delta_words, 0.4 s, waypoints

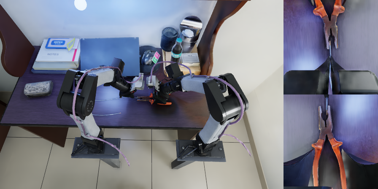R 69 832 427, -73 68 3, 4 0 100, 59. L -49 829 432, 68 73 -6, -7 -2 -100, 1. Camera 858, 0 88 47, 100 0 0

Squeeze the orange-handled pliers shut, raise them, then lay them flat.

R left 2 tipaway 0 close 1 L up 1 near 2 ccw 1 close 1
